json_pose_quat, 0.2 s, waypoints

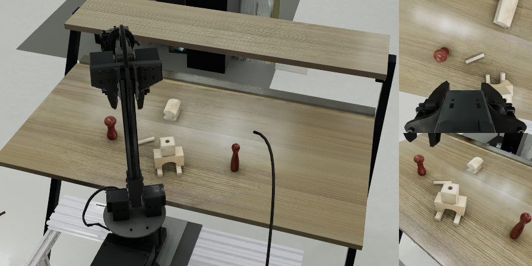R 250 117 128, -2 -2 -100, 27 -96 2, 44. Camera -591 -293 839, 73 22 -65, 28 -96 0
{"arm": {"position": [0.250, 0.117, 0.128], "rotation": [0.010, 0.990, 0.138, -0.009], "gripper": 0.044}}

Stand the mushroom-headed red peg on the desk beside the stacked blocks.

{"arm": {"position": [0.258, 0.149, 0.118], "rotation": [0.004, 0.993, 0.116, -0.009], "gripper": 0.045}}
